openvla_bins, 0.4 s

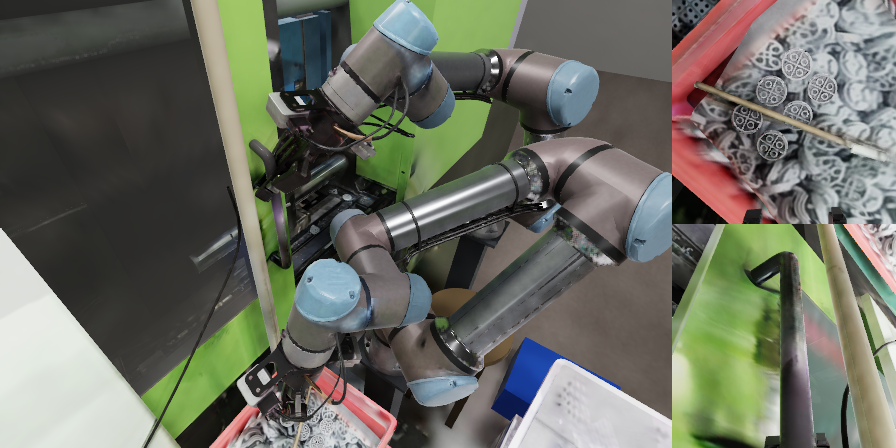R -114 -56 552, -69 63 35, 20 64 -75, 21. L -93 311 614, -29 76 58, 18 64 -75, 39. Camera 780, 0 -76 -64

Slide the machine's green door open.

128 128 128 128 128 128 61 128 128 128 128 128 128 114
